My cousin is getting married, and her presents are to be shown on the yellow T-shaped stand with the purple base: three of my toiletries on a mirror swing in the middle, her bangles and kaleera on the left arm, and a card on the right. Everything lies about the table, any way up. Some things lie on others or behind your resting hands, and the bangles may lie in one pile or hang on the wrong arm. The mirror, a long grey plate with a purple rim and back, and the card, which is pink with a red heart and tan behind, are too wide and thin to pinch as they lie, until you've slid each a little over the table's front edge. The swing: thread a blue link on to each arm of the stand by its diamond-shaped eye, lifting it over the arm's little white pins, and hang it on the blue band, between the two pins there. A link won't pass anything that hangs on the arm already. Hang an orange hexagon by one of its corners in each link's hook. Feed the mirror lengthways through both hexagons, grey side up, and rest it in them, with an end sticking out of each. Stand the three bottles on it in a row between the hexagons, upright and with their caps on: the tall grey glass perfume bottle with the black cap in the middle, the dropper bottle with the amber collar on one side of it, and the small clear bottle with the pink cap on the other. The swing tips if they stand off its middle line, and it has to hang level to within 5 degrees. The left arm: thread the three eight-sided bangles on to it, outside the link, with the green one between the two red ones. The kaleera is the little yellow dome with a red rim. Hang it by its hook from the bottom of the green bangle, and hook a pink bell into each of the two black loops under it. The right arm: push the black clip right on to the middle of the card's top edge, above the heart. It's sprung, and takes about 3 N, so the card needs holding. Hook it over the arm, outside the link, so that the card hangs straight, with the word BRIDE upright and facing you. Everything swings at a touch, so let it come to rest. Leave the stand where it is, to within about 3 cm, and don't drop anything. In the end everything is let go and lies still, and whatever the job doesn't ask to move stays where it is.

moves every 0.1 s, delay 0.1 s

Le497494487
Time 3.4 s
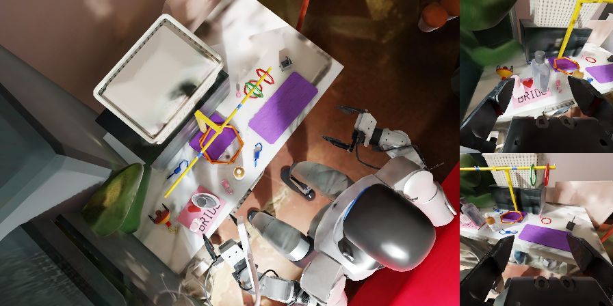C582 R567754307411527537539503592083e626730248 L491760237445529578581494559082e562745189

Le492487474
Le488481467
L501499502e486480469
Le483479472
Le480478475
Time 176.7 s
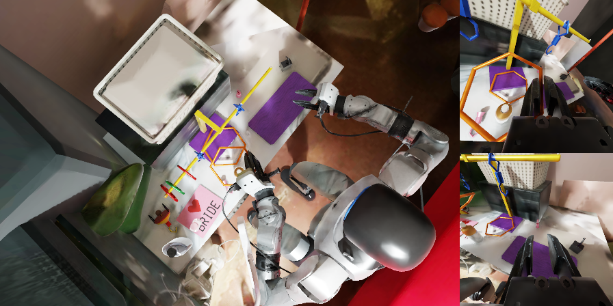C582 R544757326409532526528501596020e623729288 L511752284468526591579455541006e525744196

L485497479519500495496
L484498479519499494496
L483500480518499493496
L483502482517499492496
L482502485516500493496
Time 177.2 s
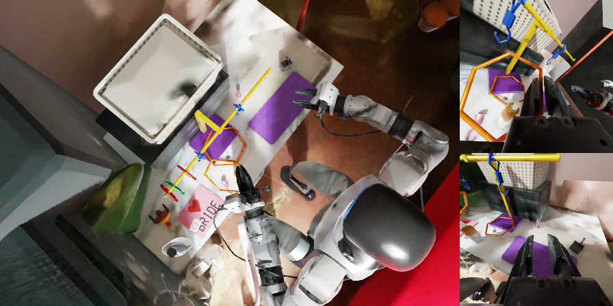C582 R544757326409532526528501596020e623729288 L505751276469502595574438525006e531743187

L481503486515500492496
L480504488513500492496
L480503490513499491496
L477503494513499491496
L475503496513500490496
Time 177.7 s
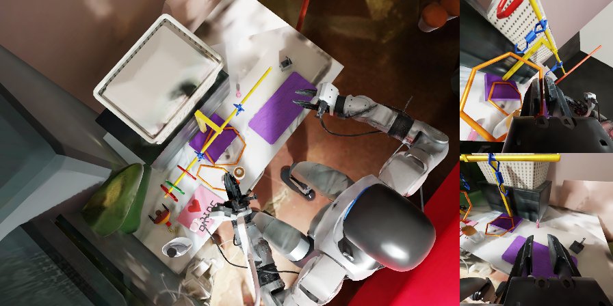C582 R544757326409532526528501596020e623729288 L497751272469484594566425509006e532744189

L472504498514500489496
L473505498513500488496
L478506498510500490496
L482505499508500492496
L485503500507500493496
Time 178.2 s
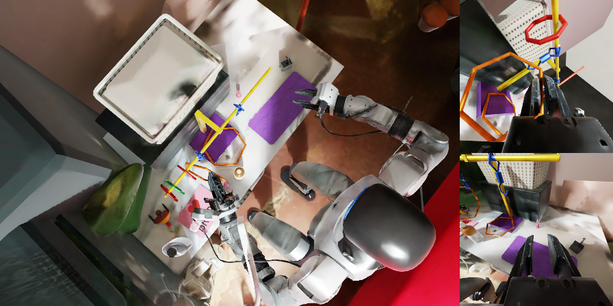C582 R544757326409532526528501596020e623729288 L486751272466470589554416493006e528746196

L487502500507501494496
L492502499504500496496
L494502500503500497496
L495499502503501497496e503504508
L494498503504501497496e502504510
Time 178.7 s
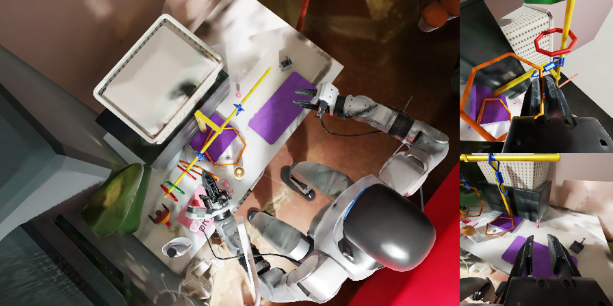C582 R544757326409532526528501596020e623729288 L482751273464465587548414485006e526746200

L494498503503501498496
L494499503502501498496
L498500503
L500501501
hold
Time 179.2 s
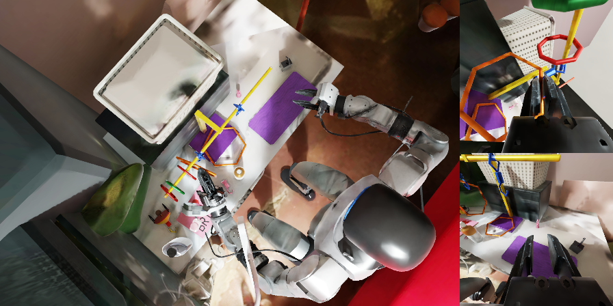C582 R544757326409532526528501596020e623729288 L480750275464463586545413481006e526747204

hold
L502499503
L505498506499501500496
L507498508
L508499509
L508502509
L508504508
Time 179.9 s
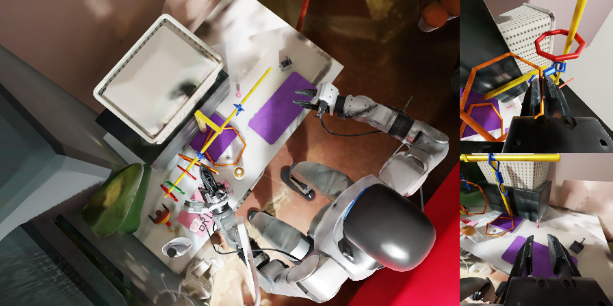C582 R544757326409532526528501596020e623729288 L481749277463463585544412480006e527748205

L507503506
L505504505
L505506506
L505505505e505503507
L504506503e504503506
